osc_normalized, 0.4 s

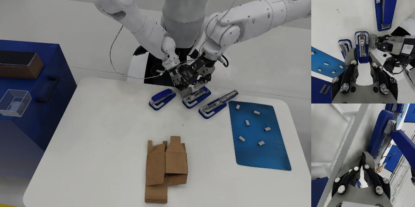R 338 33 8, 60 51 -62, 48 40 78, 0. L 364 56 115, 11 -17 -98, -82 -57 1, 25. Camera 926 -90 729, -59 -2 -81, -7 100 3

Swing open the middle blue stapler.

[0.000, 0.000, 0.000, 0.000, 0.000, 0.000, 1.00, -0.112, 0.165, -0.030, -0.036, -0.026, -0.002, 0.68]
